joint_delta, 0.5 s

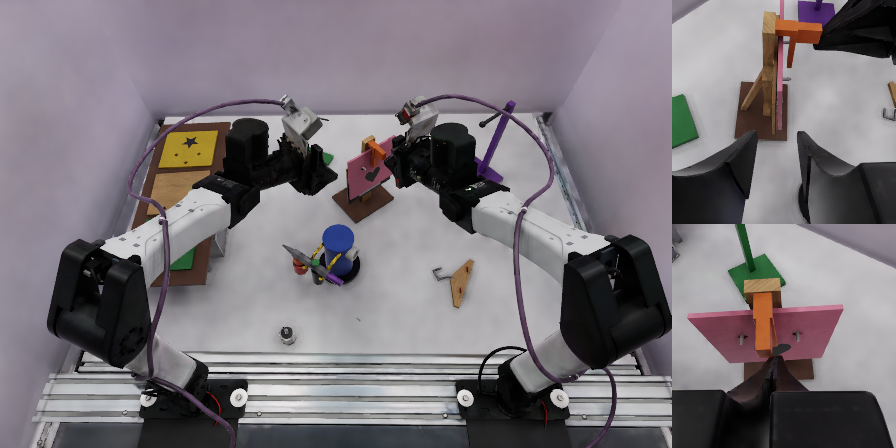R joints 24 89 61 11 -10 -2, 429 -83 203, 79 54 -30, 56 -83 -1, 0. L joints -24 90 64 6 28 3, 395 44 217, 57 -77 -29, -78 -62 12, 35. Camera -133 7 827, 54 2 -84, 1 -100 -3

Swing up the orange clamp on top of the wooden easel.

R511500588399506489500 L481547535542496500499
